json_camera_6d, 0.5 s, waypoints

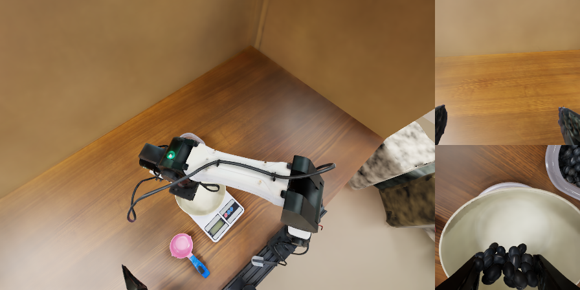R -86 131 631, -2 42 91, 35 -85 40, 40. L -275 344 500, -58 -68 45, 82 -50 29, 96. Camera 766, 0 -43 -90
{"right": {"position": [-0.086, 0.131, 0.631], "rotation": [-0.937, -0.325, 0.126, 0.348, -0.847, 0.403], "gripper": 0.040}, "left": {"position": [-0.275, 0.344, 0.500], "rotation": [-0.023, -0.536, -0.844, 0.817, -0.497, 0.293], "gripper": 0.096}}

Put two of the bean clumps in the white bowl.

{"right": {"position": [-0.080, 0.144, 0.672], "rotation": [-0.929, -0.334, 0.160, 0.370, -0.839, 0.400], "gripper": 0.039}, "left": {"position": [-0.275, 0.344, 0.500], "rotation": [-0.023, -0.537, -0.844, 0.817, -0.497, 0.293], "gripper": 0.096}}
